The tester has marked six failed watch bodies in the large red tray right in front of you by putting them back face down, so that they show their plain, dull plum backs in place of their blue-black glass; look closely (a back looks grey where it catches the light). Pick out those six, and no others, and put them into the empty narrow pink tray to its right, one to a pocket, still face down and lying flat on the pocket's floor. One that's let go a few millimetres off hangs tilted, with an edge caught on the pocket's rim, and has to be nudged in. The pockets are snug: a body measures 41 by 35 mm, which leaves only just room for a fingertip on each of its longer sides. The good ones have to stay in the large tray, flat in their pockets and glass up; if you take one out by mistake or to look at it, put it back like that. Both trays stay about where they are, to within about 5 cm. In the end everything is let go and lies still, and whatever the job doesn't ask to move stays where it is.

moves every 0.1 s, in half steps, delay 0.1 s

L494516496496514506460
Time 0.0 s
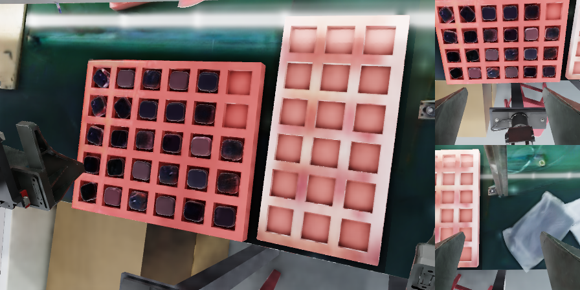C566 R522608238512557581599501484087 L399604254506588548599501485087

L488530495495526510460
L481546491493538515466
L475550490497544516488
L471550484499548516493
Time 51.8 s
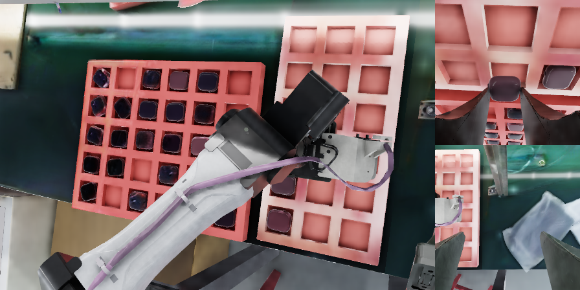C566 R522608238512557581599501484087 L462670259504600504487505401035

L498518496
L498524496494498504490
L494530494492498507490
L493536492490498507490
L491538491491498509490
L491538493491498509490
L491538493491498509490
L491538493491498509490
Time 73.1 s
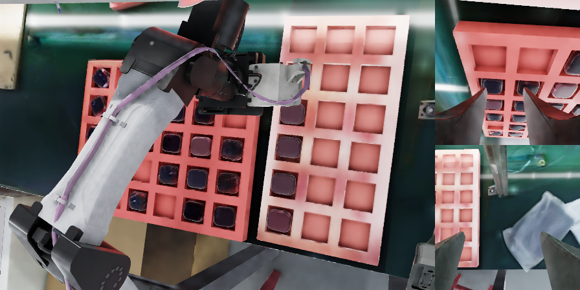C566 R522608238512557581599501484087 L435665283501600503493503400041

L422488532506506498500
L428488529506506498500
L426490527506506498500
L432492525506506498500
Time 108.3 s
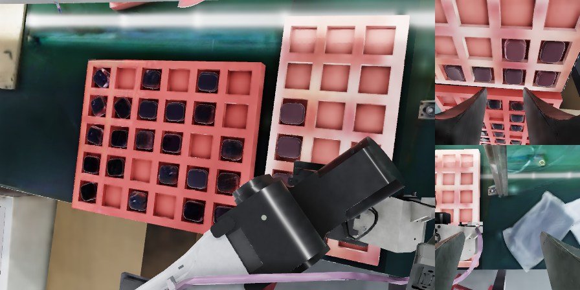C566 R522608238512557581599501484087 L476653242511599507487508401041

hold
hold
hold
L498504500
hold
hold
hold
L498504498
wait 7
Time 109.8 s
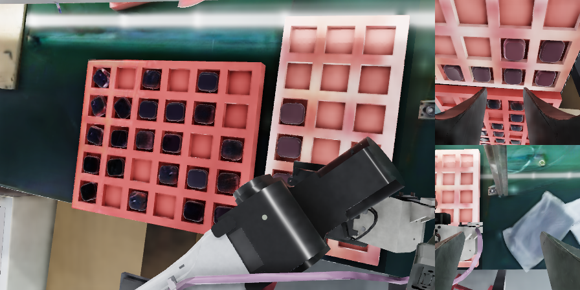C566 R522608238512557581599501484087 L476653241511599507487508401041

hold
hold
hold
hold
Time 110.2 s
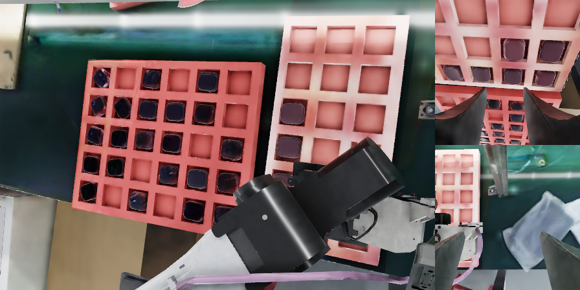C566 R522608238512557581599501484087 L476653241511599506487508401041

hold
hold
hold
hold
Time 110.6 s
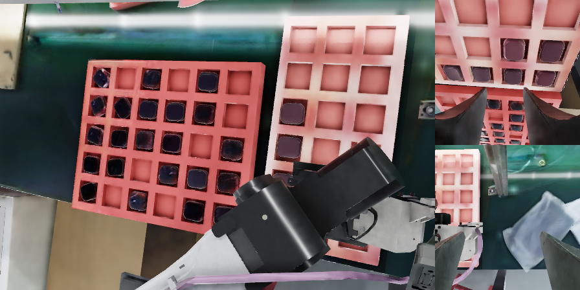C566 R522608238512557581599501484087 L476653241511599506487508401041

hold
hold
hold
hold
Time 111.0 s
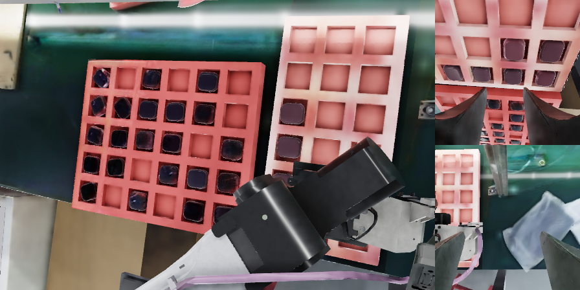C566 R522608238512557581599501484087 L476653241511599506487508401041

done
